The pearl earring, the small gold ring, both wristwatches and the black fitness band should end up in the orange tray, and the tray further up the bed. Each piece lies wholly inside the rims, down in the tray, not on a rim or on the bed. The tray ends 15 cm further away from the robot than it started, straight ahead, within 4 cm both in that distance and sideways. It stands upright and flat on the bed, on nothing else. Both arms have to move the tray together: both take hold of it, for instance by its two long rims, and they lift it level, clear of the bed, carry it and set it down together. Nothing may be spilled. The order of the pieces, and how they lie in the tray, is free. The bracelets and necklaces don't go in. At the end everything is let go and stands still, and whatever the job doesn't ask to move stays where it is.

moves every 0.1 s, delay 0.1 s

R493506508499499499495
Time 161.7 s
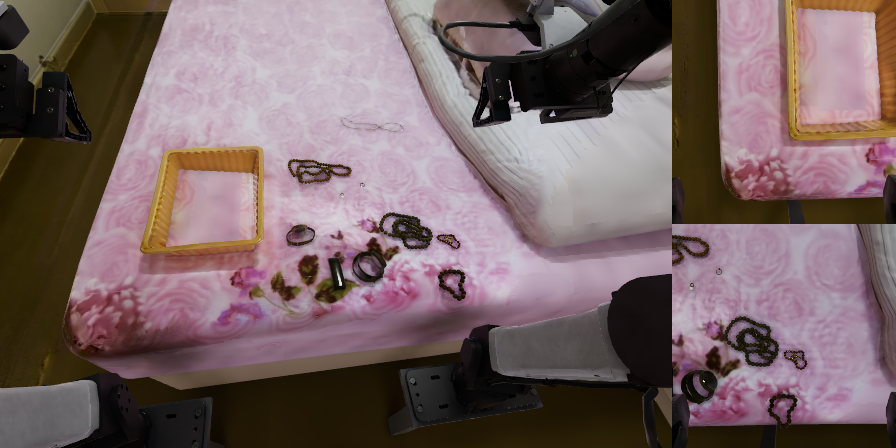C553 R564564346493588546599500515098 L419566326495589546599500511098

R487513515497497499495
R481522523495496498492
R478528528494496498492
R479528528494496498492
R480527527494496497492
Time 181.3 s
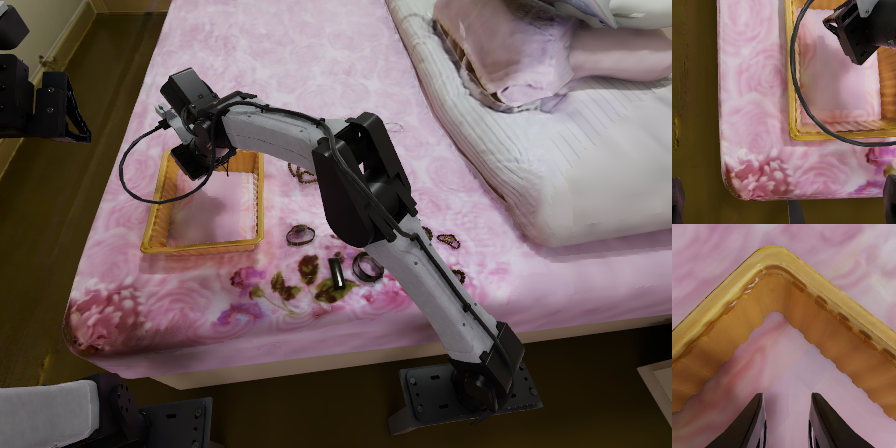C553 R435623378451579538563502578023 L419566326495589546599500511098

R541491500492510495500
R542503499490511494500
R544511495488512493500
R545513492487513492500
R550508495486515493500
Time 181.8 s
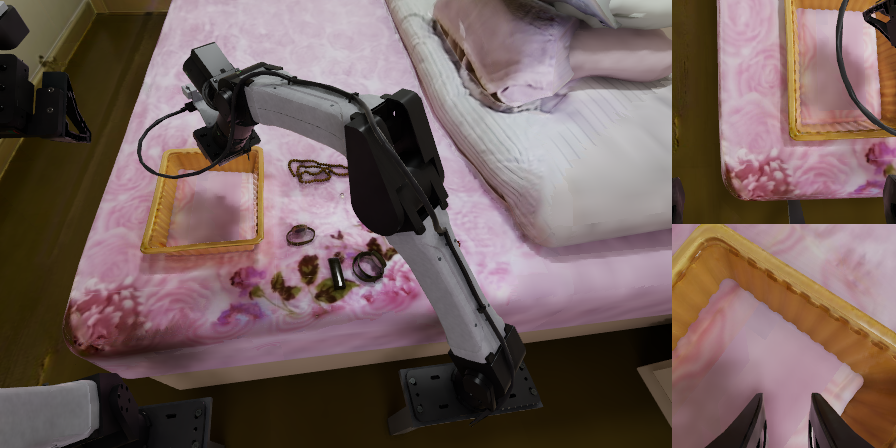C553 R450618378459584536572505569023 L419566326495589546599500511098

R552503497487517493500
R546503496488515494500
R547506494487516493500
R549509492486517492500
R543510490487514493500
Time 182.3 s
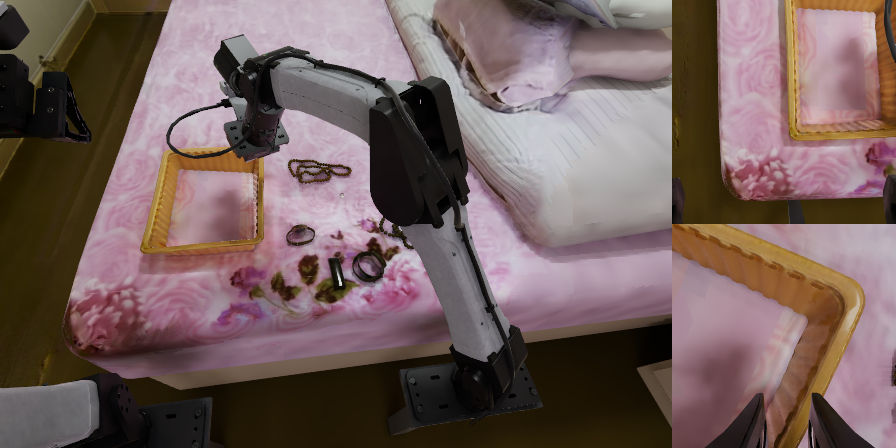C553 R464617379469590532582508556023 L419566326495589546599500511098

R547510491486515492500
R550510491485517492500
R543508491487514493500
R545508491487515493500
R547507490486516493500
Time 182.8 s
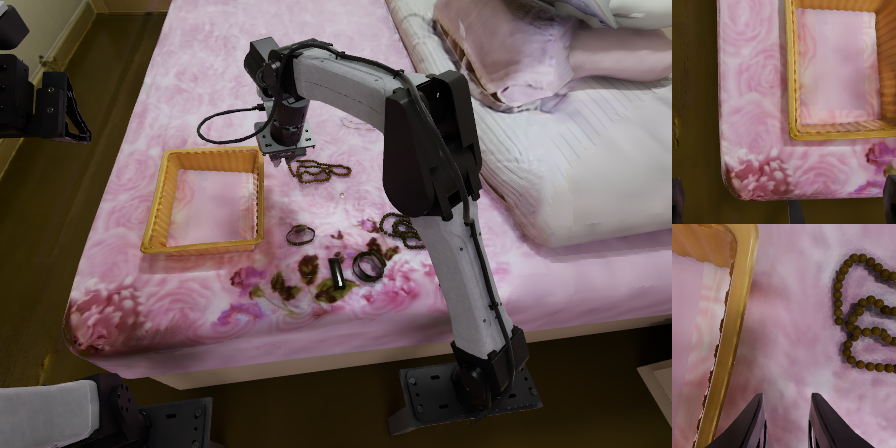C553 R480620379482596522592509537023 L419566326495589546599500511098

R542507489487514493500
R546508488486514493500
R547510488486514493500
R546510487486514494500
R544513486487513494500
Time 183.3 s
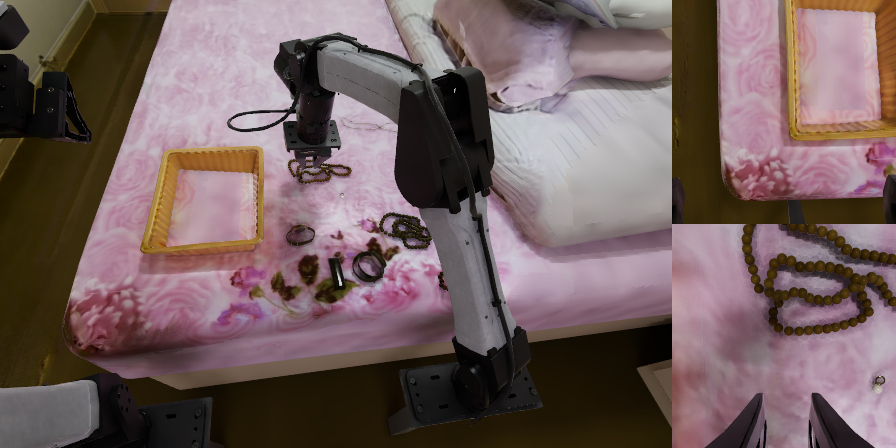C553 R495622380491599513598506520023 L419566326495589546599500511098

R539513485488511495500
R532512485489509496500
R527509486490507496500
R523507487491506497500
R518506486492505497500
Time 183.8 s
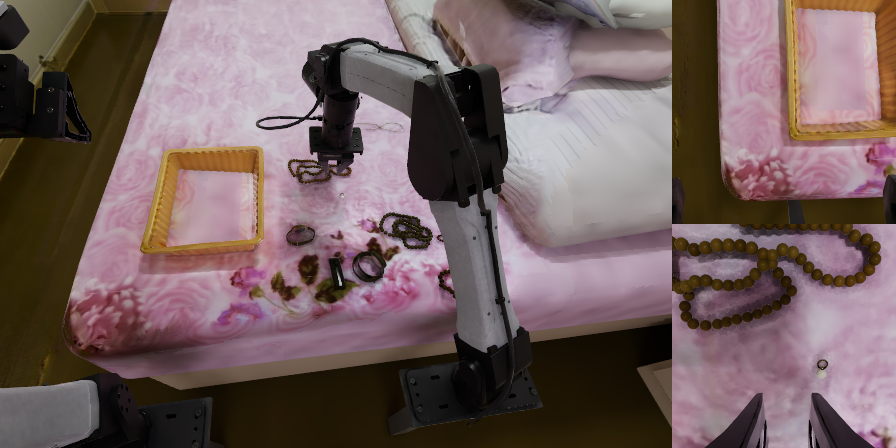C553 R507626380496600506600503508023 L419566326495589546599500511098

R515509486493504498500
R512511485493503498500
R511512487493503498500
R510510490495503499500
R510511491495503499500
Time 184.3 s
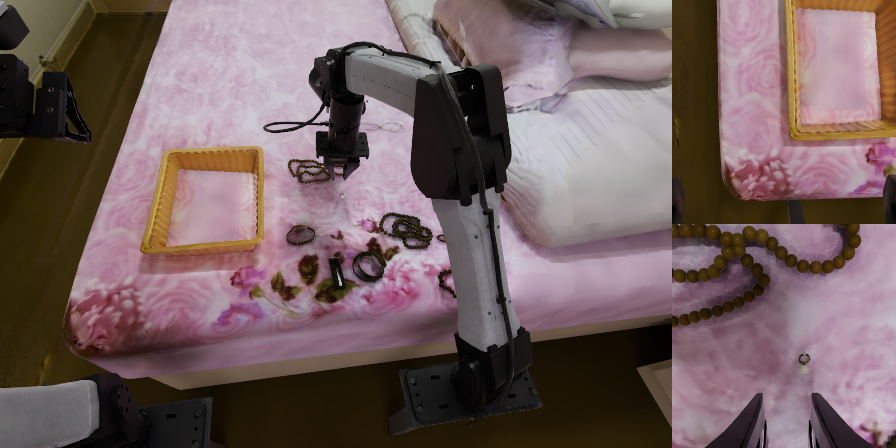C553 R510628379498600503600502505023 L419566326495589546599500511098

R510512491494503499500
R508509491495503499500
R507508491495503499500
R506508491495502499500
R506508490495502499500
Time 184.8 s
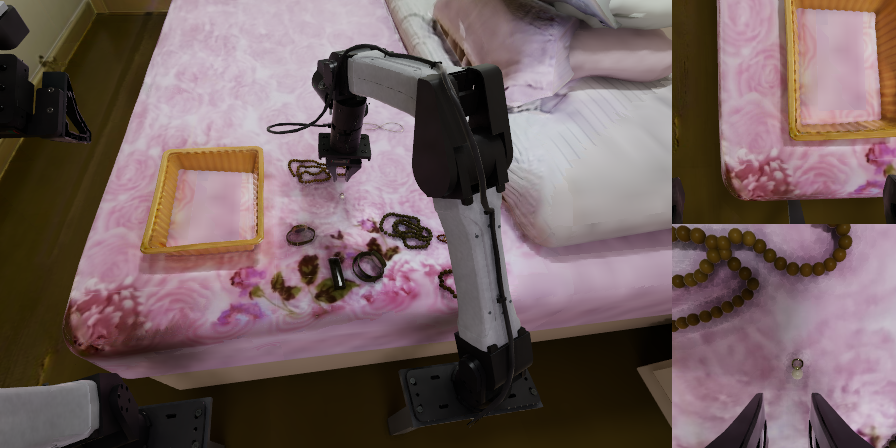C553 R511630379498600502600502504023 L419566326495589546599500511098

R506508490495502499500
R506508490495502499500
R505506491496502499500
R504503494497501499500
R502501495
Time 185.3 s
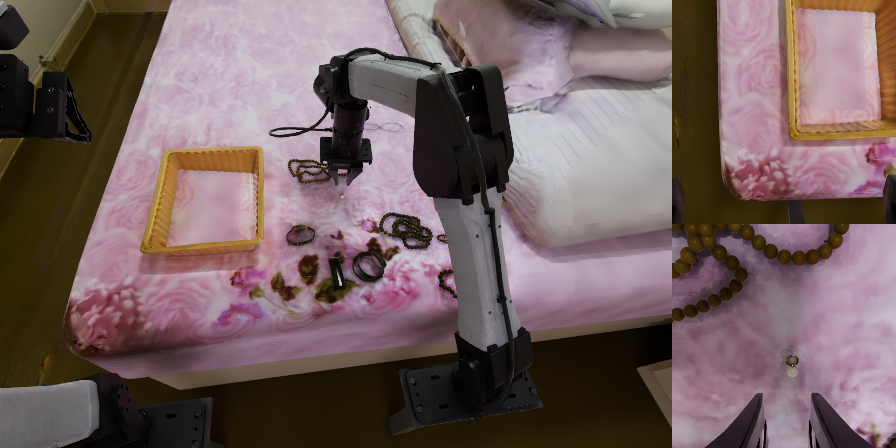C553 R513632377499600500600501502023 L419566326495589546599500511098

R501499497
R501500497
R501499498
hold
hold
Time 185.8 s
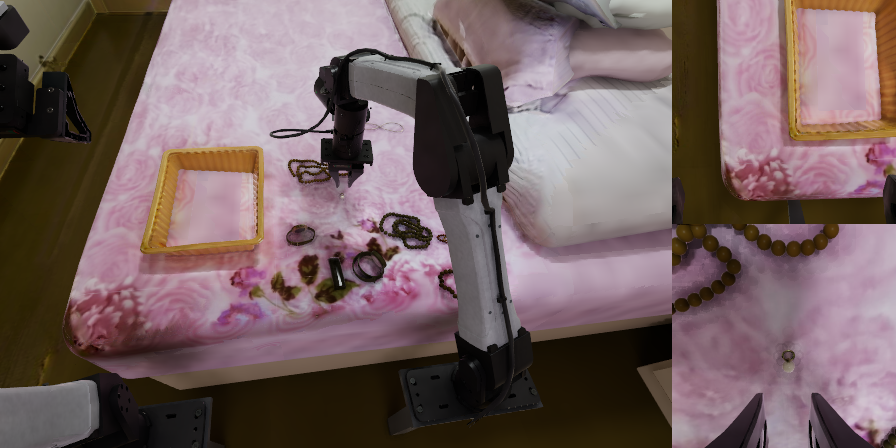C553 R513632376500600498600500502023 L419566326495589546599500511098

hold
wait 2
R500508500
R500515500
R500518500
R498516503
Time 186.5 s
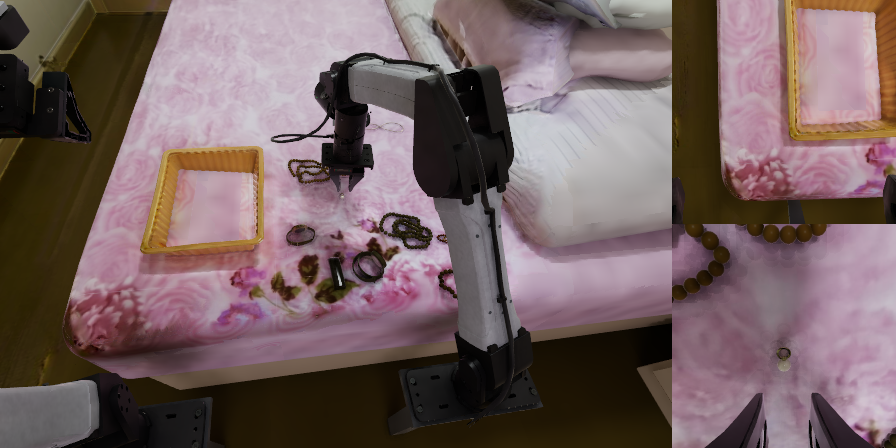C553 R514634375501600496600499502023 L419566326495589546599500511098

R497514506503500502500
R497513506503500502500
R497512505
R498510506
R498510506
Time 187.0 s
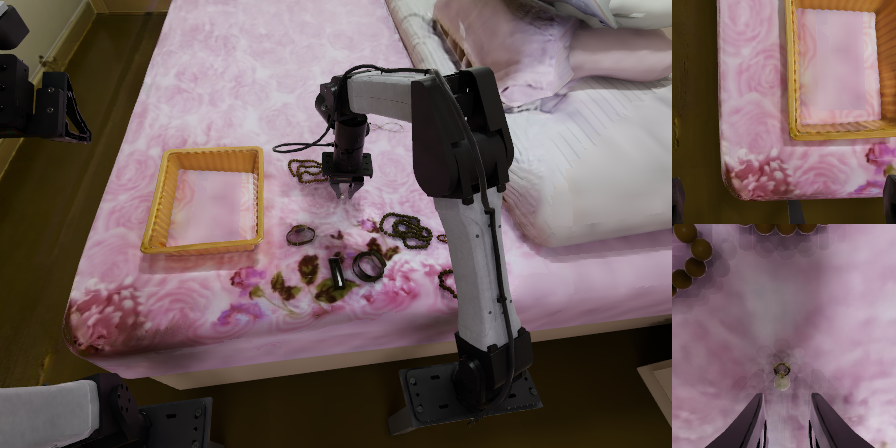C553 R514639374501600496600500502023 L419566326495589546599500511098

R498510506
R498510505
R499509504
R499508504
R499507503
